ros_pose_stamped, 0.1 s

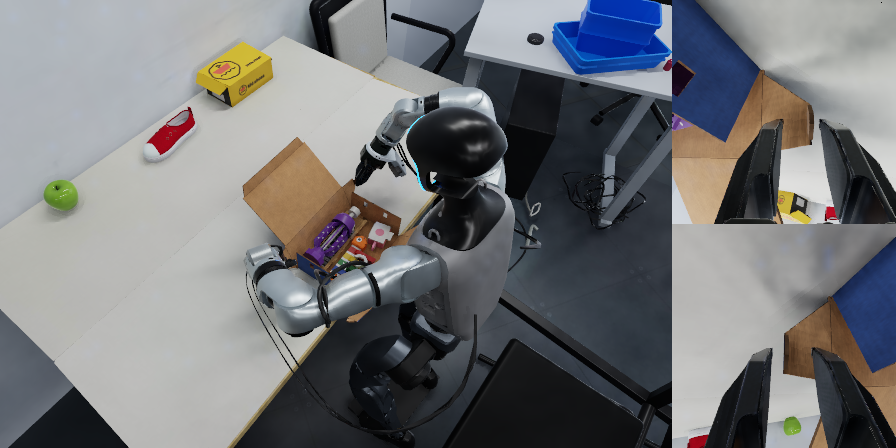R 311 -143 61, 24 43 -87, -59 77 22, 24. L 295 177 60, 27 -42 -87, 52 82 -23, 23. Camera -145 516 958, 37 -46 -81, -78 -63 0
right_pose: {position: {x: 0.3111, y: -0.1428, z: 0.0609}, orientation: {x: -0.286, y: 0.924, z: 0.177, w: 0.182}}
right_gripper: {position: 0.0239}
left_pose: {position: {x: 0.2949, y: 0.1768, z: 0.0600}, orientation: {x: 0.244, y: 0.935, z: -0.174, w: 0.188}}
left_gripper: {position: 0.0231}

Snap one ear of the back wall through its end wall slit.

right_pose: {position: {x: 0.3095, y: -0.1458, z: 0.0598}, orientation: {x: -0.293, y: 0.939, z: 0.154, w: 0.094}}
right_gripper: {position: 0.0244}
left_pose: {position: {x: 0.2931, y: 0.1809, z: 0.0589}, orientation: {x: 0.250, y: 0.951, z: -0.150, w: 0.100}}
left_gripper: {position: 0.0239}
